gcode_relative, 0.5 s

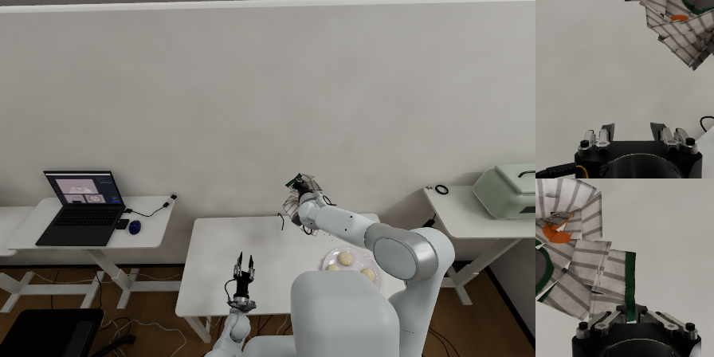R 687 -59 566, 93 5 -35, 18 79 58, 12. L 498 187 250, 99 -9 11, 0 -78 -62, 51. Camera -82 76 1356, 70 0 -72, -2 -100 -2

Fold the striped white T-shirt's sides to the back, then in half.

T1 G91 G1 X2.1 Y-2.4 Z6.0 A-2.1 B0.7 C0.5 S0.0
T2 G91 G1 X3.1 Y-4.0 Z0.7 A0.5 B-0.3 C0.3 S51.1
